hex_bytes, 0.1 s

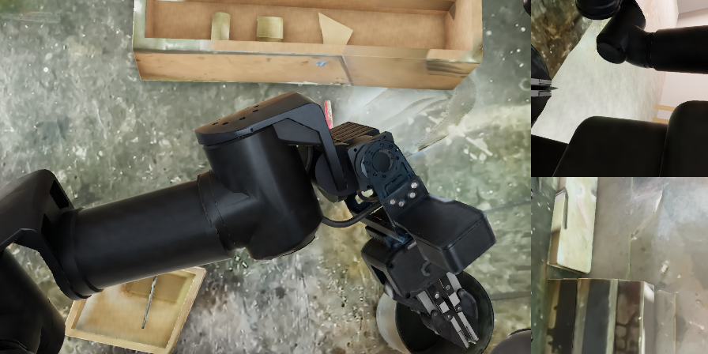R 415 729 414, -16 28 95, 99 2 16, 107. L 240 690 -8, 54 41 -73, -80 0 -59, 5. Camera 842, 7 98 20, 100 -7 0

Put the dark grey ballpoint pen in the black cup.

8008008008008008000007F080C8047FE809801D06
